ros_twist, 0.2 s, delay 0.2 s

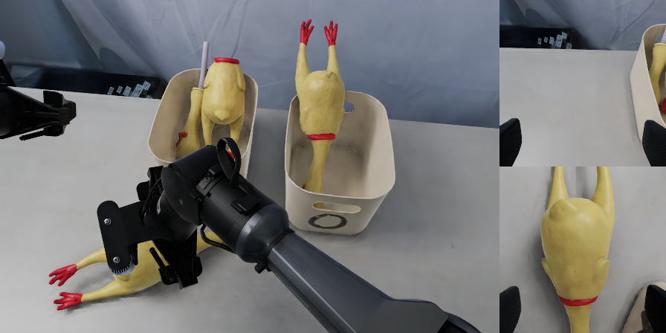R 319 146 134, 14 38 -92, 84 44 31, 95. L 432 331 271, 77 0 -64, 0 -100 0, 88. Camera 71 -16 651, 61 8 -79, 12 -99 0

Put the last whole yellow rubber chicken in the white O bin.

right_twist: {linear: {x: -0.003, y: 0.000, z: -0.002}, angular: {x: 0.00, y: 0.00, z: 0.00}}
right_gripper: {position: 0.096}
left_twist: {linear: {x: 0.000, y: 0.000, z: 0.000}, angular: {x: 0.00, y: 0.00, z: 0.00}}
left_gripper: {position: 0.089}
